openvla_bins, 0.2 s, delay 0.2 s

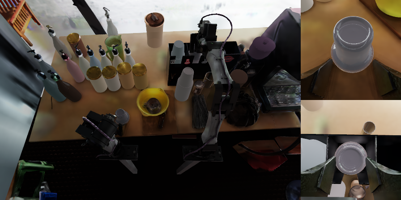R 270 -302 992, -3 -43 90, 100 -4 1, 63. L -190 127 1033, 46 -62 63, 88 41 -24, 87. Camera 986, -2 -48 -88

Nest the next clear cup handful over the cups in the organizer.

128 126 126 130 128 128 223 128 128 128 128 127 129 255
